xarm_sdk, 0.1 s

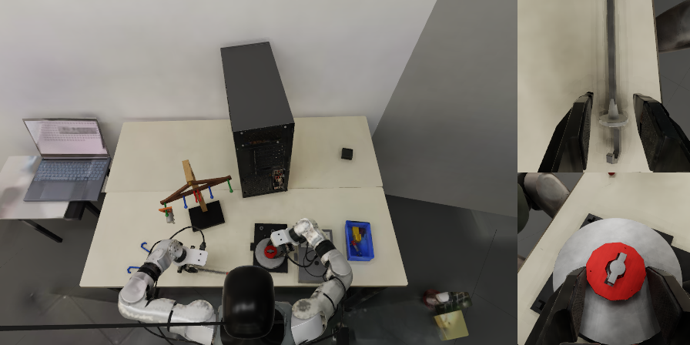R 264 -62 53, -27 70 -66, 93 37 1, 46. L 212 209 54, -6 -34 -94, -99 16 1, 32. Camera -83 -37 1147, 53 2 -85, -1 -100 -3
right.set_servo_cartesian([264.3, -62.4, 53.1, 178.7, -48.7, 112.8])
right.set_gripper_position(482)
left.set_servo_cartesian([211.7, 208.7, 53.7, 179.5, -20.3, -98.9])
left.set_gripper_position(338)

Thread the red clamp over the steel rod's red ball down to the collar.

right.set_servo_cartesian([266.7, -63.8, 66.6, 178.5, -48.7, 112.5])
right.set_gripper_position(8)
left.set_servo_cartesian([209.5, 202.7, 29.8, 179.3, -20.0, -97.8])
left.set_gripper_position(329)
